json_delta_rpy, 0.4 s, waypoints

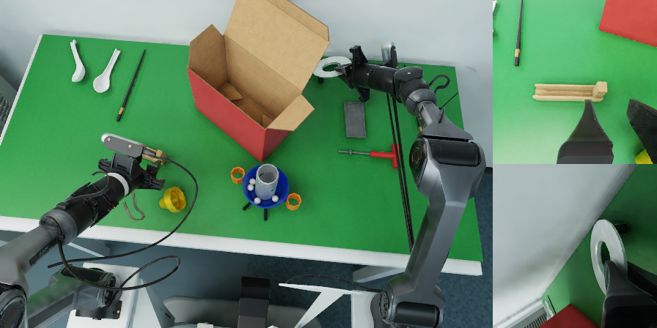R 582 -216 51, 60 48 -64, -50 -39 -77, 10. L 276 244 81, 68 -19 -71, -29 -96 -1, 42. Camera -30 1 861, 38 2 -93, 7 -100 0

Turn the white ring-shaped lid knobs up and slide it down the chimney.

{"right": {"position": {"x": 1.5, "y": 0.3, "z": 58.8}, "rotation": {"roll": 0.1, "pitch": -0.1, "yaw": 0.1}, "grip": 0.00}, "left": {"position": {"x": 0.2, "y": 0.2, "z": -0.2}, "grip": 0.43}}
